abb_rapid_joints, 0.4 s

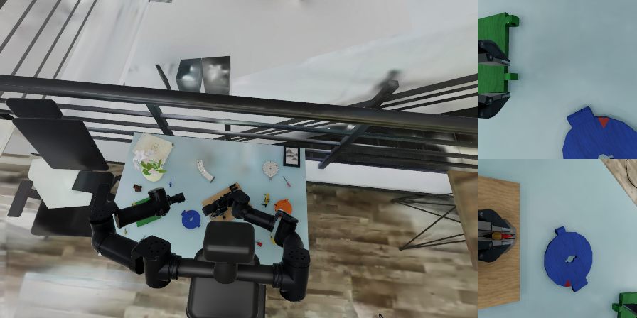R joints -30 -11 76 -83 21 23 64, 258 119 46, -29 40 -87, 82 58 0, 11. L joints -42 70 -86 -115 26 72 -23, 251 422 60, -8 22 -97, -89 -45 -3, 37. Camera 72 -22 1427, 37 1 -93, 8 -100 2
T_ROB_R: MoveAbsJ [-30.0,-10.8,75.8,-82.7,20.9,22.7,63.5], vmax, fine, tool0;
T_ROB_R: g_MoveTo 11.1;
T_ROB_L: MoveAbsJ [-42.2,69.7,-86.0,-114.8,25.8,72.4,-23.4], vmax, fine, tool0;
T_ROB_L: g_MoveTo 36.7;

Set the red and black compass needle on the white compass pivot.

T_ROB_R: MoveAbsJ [-30.0,-11.0,75.8,-82.7,20.8,22.4,63.2], vmax, fine, tool0;
T_ROB_R: g_MoveTo 26.6;
T_ROB_L: MoveAbsJ [-39.7,74.7,-85.3,-112.4,26.9,58.5,-22.9], vmax, fine, tool0;
T_ROB_L: g_MoveTo 36.5;
